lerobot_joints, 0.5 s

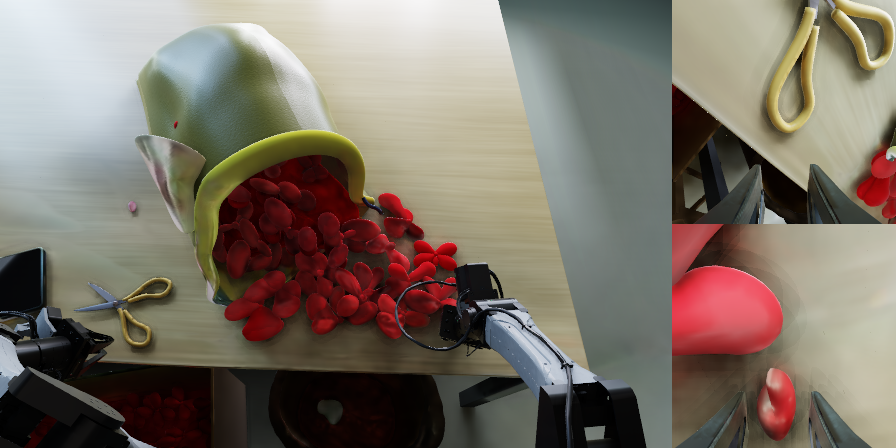R joints 6 97 50 -34 4 19, 304 -207 17, 17 -5 -98, -22 -98 1, 35. L joints 62 116 88 -70 27 8, 232 503 85, 34 -31 -89, 74 -49 46, 26. Camera 61 53 916, 48 1 -88, 3 -100 1
{"right_j1.pos": 6.2, "right_j2.pos": 97.3, "right_j3.pos": 50.4, "right_j4.pos": -33.5, "right_j5.pos": 3.9, "right_j6.pos": 18.7, "right_grip.pos": 35, "left_j1.pos": 61.6, "left_j2.pos": 116.1, "left_j3.pos": 88.0, "left_j4.pos": -69.6, "left_j5.pos": 26.5, "left_j6.pos": 8.2, "left_grip.pos": 27}

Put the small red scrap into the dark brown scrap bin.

{"right_j1.pos": 6.2, "right_j2.pos": 97.3, "right_j3.pos": 50.4, "right_j4.pos": -33.5, "right_j5.pos": 3.9, "right_j6.pos": 18.7, "right_grip.pos": 35, "left_j1.pos": 62.5, "left_j2.pos": 114.1, "left_j3.pos": 89.5, "left_j4.pos": -69.9, "left_j5.pos": 25.2, "left_j6.pos": 7.9, "left_grip.pos": 27}
